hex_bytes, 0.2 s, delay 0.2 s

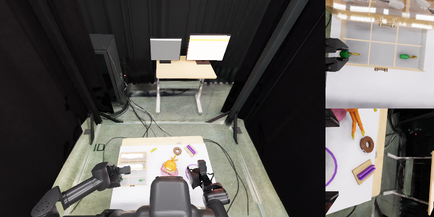R 262 1059 414, -11 57 82, 99 -3 15, 105. L -297 1138 328, 17 99 2, 12 0 -99, 13. Camera 1211, 2 73 68, 100 -2 0

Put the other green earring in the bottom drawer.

8008008008008008000007EA8028A0800800800F29
